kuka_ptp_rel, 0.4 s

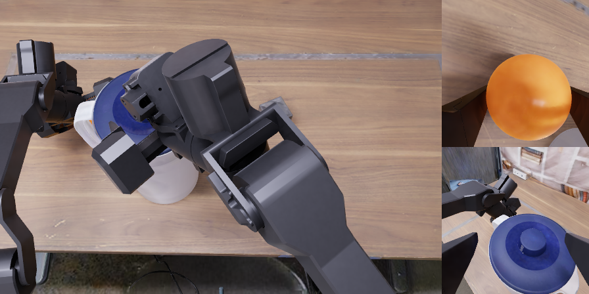R joints 37 110 125 -46 -7 -3, 414 94 362, 60 61 -51, 71 -71 -1, 86. L joints 6 141 125 -48 18 -13, 581 253 65, 44 -26 -86, 16 -92 36, 67. Camera 152 1 794, 43 0 -90, 0 -100 0

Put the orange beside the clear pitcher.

R: GRIP(86.0)
L: PTP_REL {A1 7.04, A2 -12.04, A3 -20.82, A4 11.56, A5 -3.73, A6 3.24}
L: GRIP(26.2)
